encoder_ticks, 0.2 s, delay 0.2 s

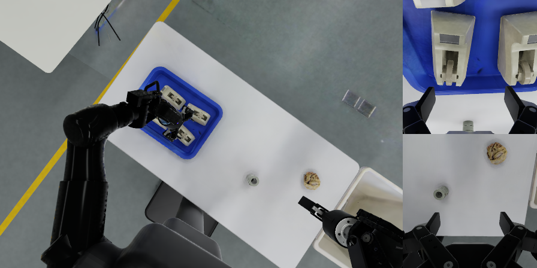R joints 134 -18 -81 95 -5 38 -2, 328 -254 329, 2 0 -100, -3 -100 0, 87. L joints -69 26 39 -60 125 15 -31, 314 230 88, 0 -42 -91, 100 -5 2, 87. Camera 306 148 1003, 3 2 -100, 56 -83 0
3567,1841,1129,3127,1986,2480,2028,87,1260,2347,2491,1371,3467,2219,1690,87

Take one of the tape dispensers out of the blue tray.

3567,1841,1129,3127,1986,2480,2028,87,1235,2360,2544,1355,3539,2244,1676,87
